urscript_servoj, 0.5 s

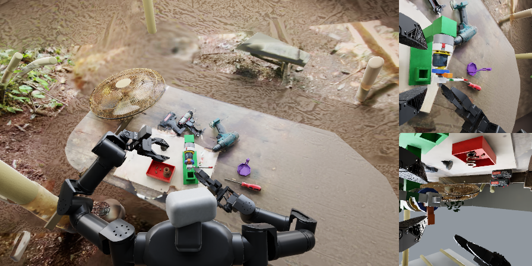R joints -26 -63 70 -129 48 18 -14, 413 -18 174, 67 75 1, -4 2 100, 56. L joints -59 57 -35 -115 38 56 -66, 464 119 289, 10 -77 -63, -99 -11 -2, 63. Camera -123 -17 1357, 55 -2 -83, 0 -100 2
servoj([-0.4545, -1.0954, 1.2262, -2.2551, 0.8390, 0.3211, -0.2439]) # right
rq_move(101) # right
servoj([-1.0217, 0.9934, -0.6068, -2.0036, 0.6700, 0.9715, -1.1531]) # left
rq_move(82) # left

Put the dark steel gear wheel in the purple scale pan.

rq_move(100) # right
servoj([-0.8181, 0.7874, -0.6160, -1.5634, 0.4651, 0.8281, -0.8471]) # left
